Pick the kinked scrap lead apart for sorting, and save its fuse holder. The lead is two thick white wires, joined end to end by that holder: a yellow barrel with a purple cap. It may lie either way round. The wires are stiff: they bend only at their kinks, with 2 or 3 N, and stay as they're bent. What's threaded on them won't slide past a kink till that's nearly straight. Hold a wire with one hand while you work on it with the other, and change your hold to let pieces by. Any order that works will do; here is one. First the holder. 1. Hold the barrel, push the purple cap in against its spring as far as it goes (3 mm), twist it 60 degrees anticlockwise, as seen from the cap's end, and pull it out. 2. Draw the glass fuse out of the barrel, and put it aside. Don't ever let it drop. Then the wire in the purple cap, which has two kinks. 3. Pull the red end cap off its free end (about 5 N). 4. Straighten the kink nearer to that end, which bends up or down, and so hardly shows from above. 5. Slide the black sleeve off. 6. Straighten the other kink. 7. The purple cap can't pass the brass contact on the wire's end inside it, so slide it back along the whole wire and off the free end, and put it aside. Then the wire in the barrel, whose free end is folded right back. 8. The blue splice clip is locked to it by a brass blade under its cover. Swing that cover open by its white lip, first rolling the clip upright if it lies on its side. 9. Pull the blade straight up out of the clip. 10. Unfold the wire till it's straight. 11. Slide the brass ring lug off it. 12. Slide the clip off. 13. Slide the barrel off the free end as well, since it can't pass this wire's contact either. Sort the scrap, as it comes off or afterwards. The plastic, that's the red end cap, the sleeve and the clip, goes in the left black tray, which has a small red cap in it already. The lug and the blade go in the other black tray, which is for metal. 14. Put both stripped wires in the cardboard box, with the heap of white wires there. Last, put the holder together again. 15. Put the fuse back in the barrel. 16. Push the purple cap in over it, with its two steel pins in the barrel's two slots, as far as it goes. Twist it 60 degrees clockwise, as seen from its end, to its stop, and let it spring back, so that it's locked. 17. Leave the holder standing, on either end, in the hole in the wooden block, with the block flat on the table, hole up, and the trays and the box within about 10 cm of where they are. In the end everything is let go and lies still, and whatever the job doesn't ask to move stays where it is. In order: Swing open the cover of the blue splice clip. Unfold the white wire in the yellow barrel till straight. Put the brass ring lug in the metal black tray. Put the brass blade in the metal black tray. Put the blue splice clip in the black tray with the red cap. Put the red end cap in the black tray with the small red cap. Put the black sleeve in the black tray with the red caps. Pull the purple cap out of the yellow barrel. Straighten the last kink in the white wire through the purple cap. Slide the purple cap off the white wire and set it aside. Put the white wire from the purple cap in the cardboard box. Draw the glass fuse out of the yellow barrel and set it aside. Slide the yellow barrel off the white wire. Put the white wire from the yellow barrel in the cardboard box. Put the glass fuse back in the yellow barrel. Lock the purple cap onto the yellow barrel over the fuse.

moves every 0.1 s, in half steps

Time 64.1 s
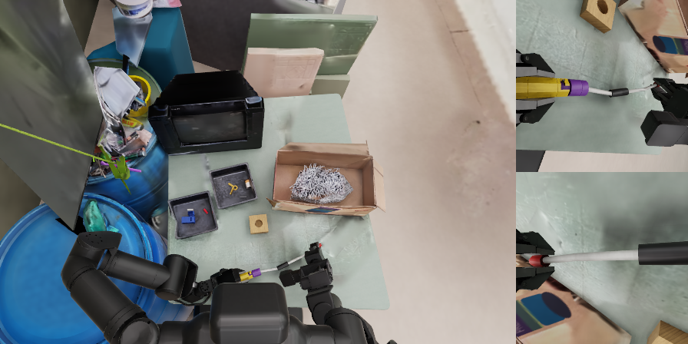C568 R558815304521576562459449576015e595762201 L491818277567570526535501406026e385732280

R486502468509534499490 L471492473497484501490
R486504472507530498490 L474494476497486501490
R490500480507524498490 L479494480498490499490
R491502482504520499490 L484496484498492499490
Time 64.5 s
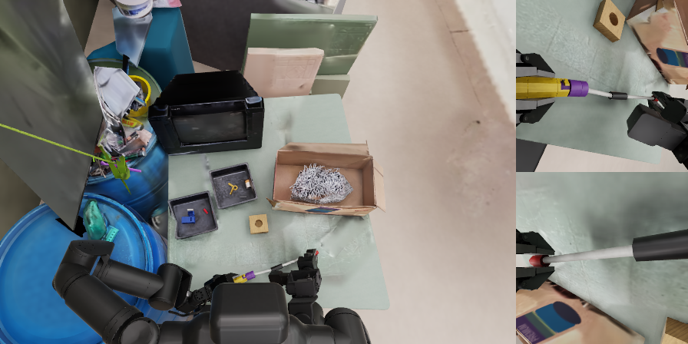C568 R555815298534573560474446580015e580768195 L486816274564570531543502410026e381732275

R496500488504516499490 L487498487498492499490
R497500490504514499490 L489498488498494499490
R497498490503512499490 L491498489498496499490
R500498494503508499490e490504503 L494498492e492502487
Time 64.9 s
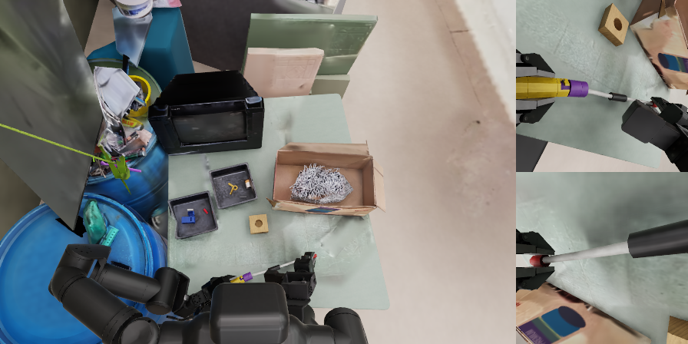C568 R553815296539572558480445581015e574770193 L484816273562571534546501411026e379732272

R504498499e514502513 L498500495e495502490
R505496504e524502521 Le498502495
R504496501503504497490 L497498497498498499490
R502496501e502504511 L497498497e498500495
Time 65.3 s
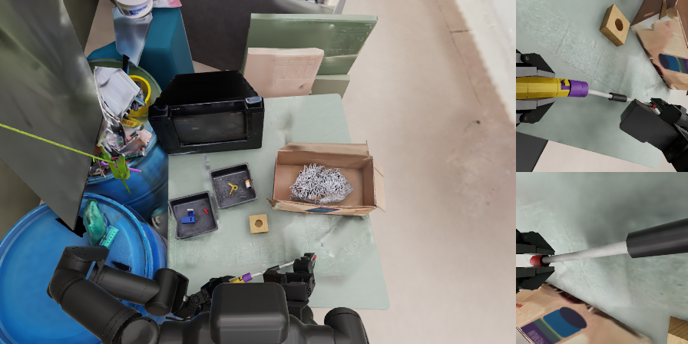C568 R553816295540571558482445581015e576770196 L484816272562571534547501412026e378732271

R504498501e511504517 Le499500497
R504496506e522502522 Le500502500
R504496506e521502524 Le500502500
R504496506e521502524 Le500502500
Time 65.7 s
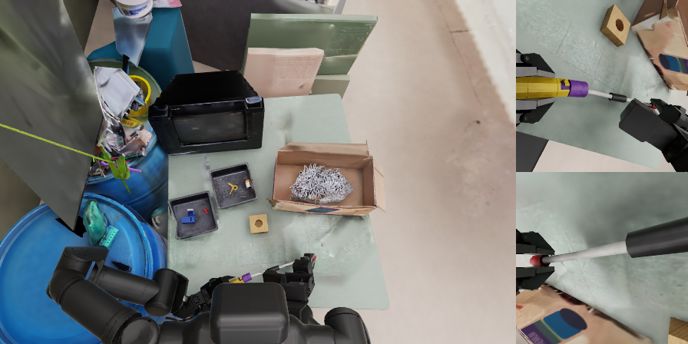C568 R553816295541571557482445581015e579771199 L484816272562571534547501412026e378732271

R504496506e521502524 Le500502500
R505496504e524500527 Le500502500
R504498501e526500530 Le500502500
R501498496502506501490 L495500496500496500490
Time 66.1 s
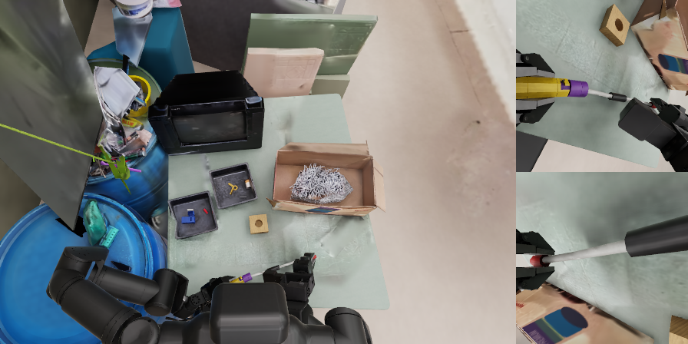C568 R553815295541570558482444581015e582771203 L484815272562570534547500412026e378732271

Re505504516 L495502496e498502495
Re513502524 L495504496e499500497
Re523500531 L497502501e500500500
R502500501501502498490 L496502501
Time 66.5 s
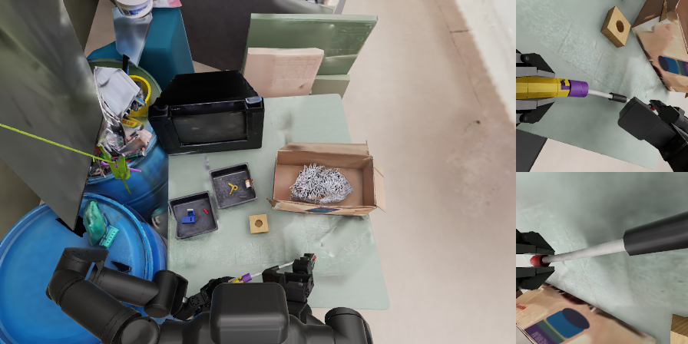C568 R553815295542570557484444581015e583772205 L484815272562570535549500413026e378732270

L496502501
L496502499
R504500499
R504500499 L498504499
L498504499
L498504499
L497504501
L497504501
L497504501
L497504501
L497504501
L497504501
L497504501
R522500503 L497504501
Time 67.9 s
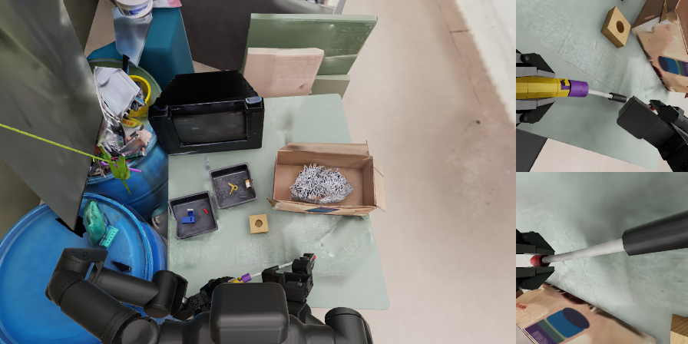C568 R553815295543570557484444581015e583772206 L483815272562570535549500413026e378732270

R540498507 L497504501
R553494512 L497504501
R545498509 L501498503
R533488509501492511490e555466506 L501496503
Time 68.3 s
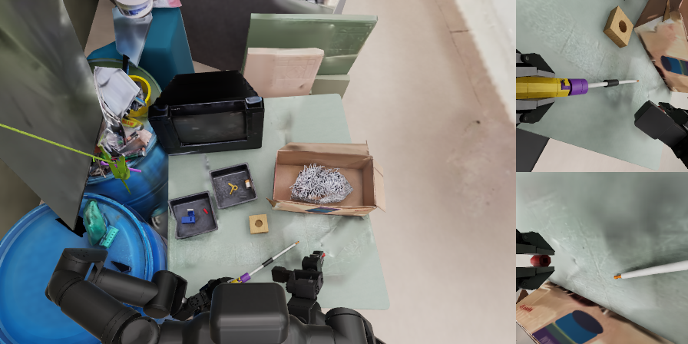C568 R562814297542570558484443581015e591768208 L483816271561571534549500413026e378732270

R520478509502486520490e571450508 L501496503
R489460509501484522490 L504498501
R463448517500484519490
R444452521500484519490
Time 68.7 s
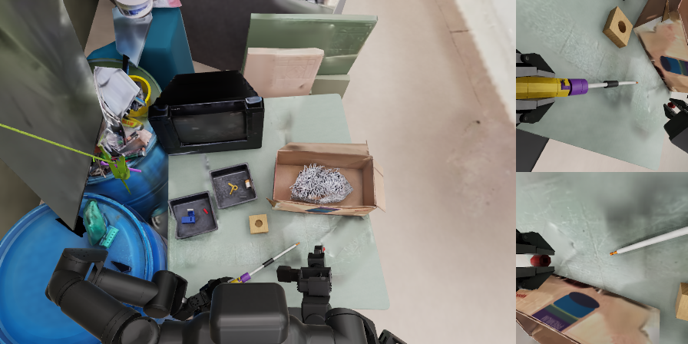C568 R558806301524574563484439578015e600762210 L483816271562571535549500413026e378732270

R440464520500486517490
R445474513499488515490
R441480512499486516490
R434482513500486517490
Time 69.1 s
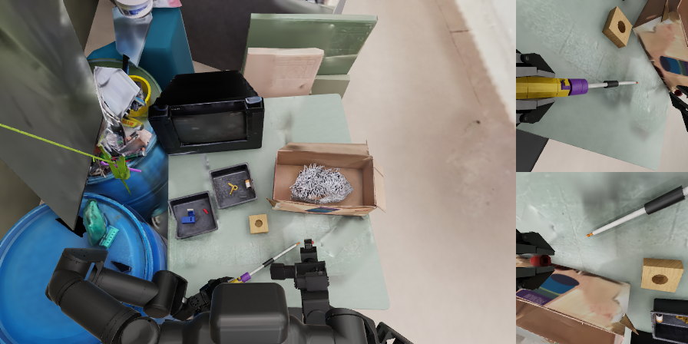C568 R547800306510574566484435575015e599764213 L483816271562571535549500413026e378732270

R443484512499488515490e485516514
R439490511499486516490
R436490514500486519490
R446494509499488515490
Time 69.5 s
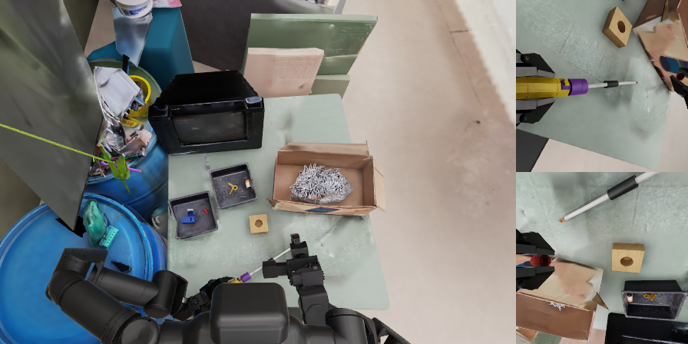C568 R534796309495573568485432572014e596767216 L483816271562571535549500413026e378732270

R444498508499486515490
R435504510499480521490
R430508512499480523490
R436510514500480519490
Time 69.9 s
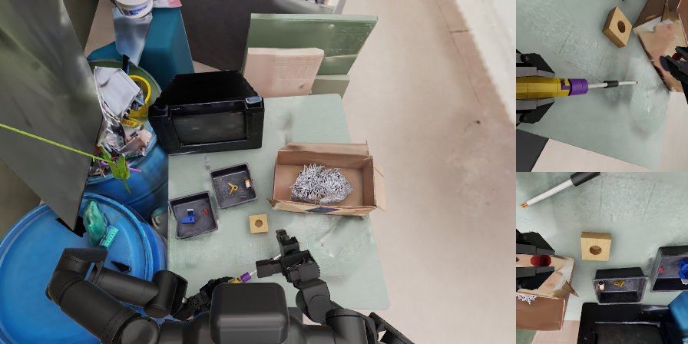C568 R520795313474569568488428568014e594768219 L483816271562571535549500413026e378732270

R433514515500480519490
R436514514500482519490
R436516514500482519490
R436518514498480518490
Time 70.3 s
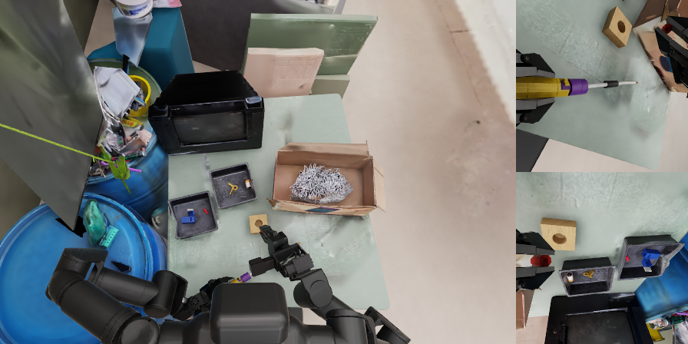C568 R506796317454561565491424565015e592770223 L483816271562571535549500413026e378732270

R438518515498480518490
R438516515500482519490
R436520514500482517490
R436522514499480516490
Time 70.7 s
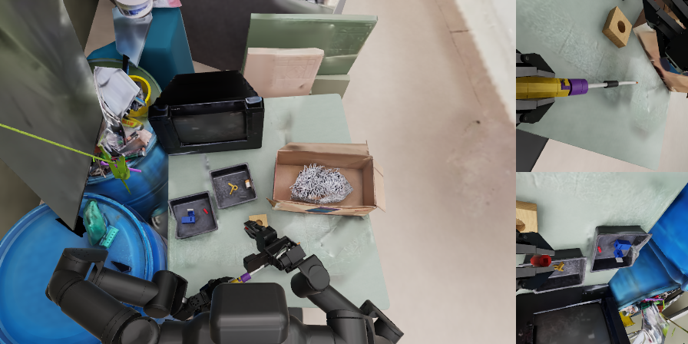C568 R491796320436549559496421562015e588773228 L483816271562571535549500413026e378732270

R434522513499480516490
R436522514499480516490
R432526513497480516490
R435530516495482513490
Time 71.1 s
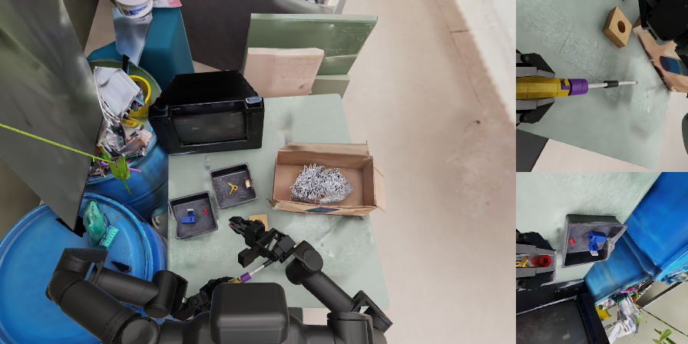C568 R477797324422537550501420560015e582776236 L483816271562571535549500413026e378732270

R434532513494482511490
R435534511493482508490
R435538511486486504490
R435542511481490500490
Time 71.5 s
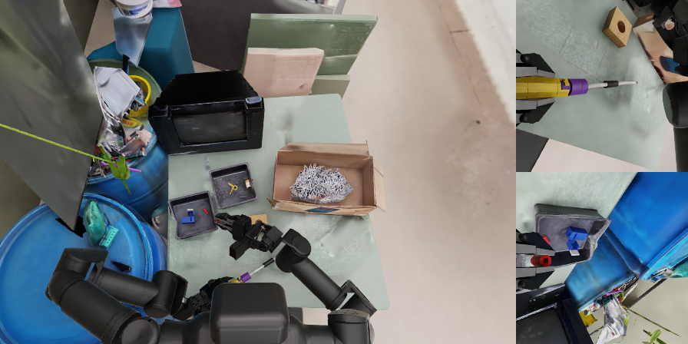C568 R464801328414531541504424565015e573778245 L483816271562571535549500413026e378732270

R461532503487492495490
R470540500479496487490
R468552502469500479490
R459552503465502478490
